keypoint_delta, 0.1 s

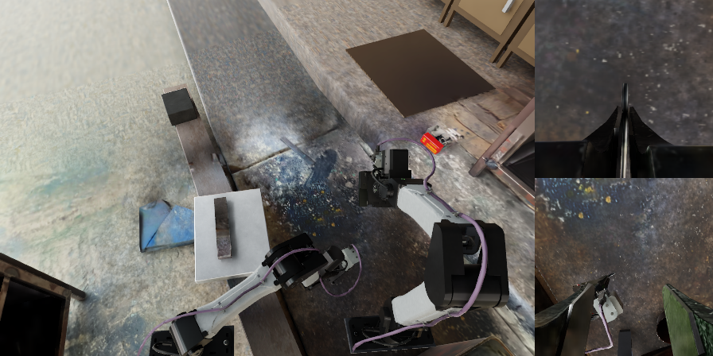R 302 807 462, 2 83 55, 100 -1 -3, 60. L 244 1130 352, 69 64 34, 44 1 -90, 5. Camera 1266, -2 83 56, 100 2 0

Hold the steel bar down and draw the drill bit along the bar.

R499499501497499501506498500 L501499501498500502503500493
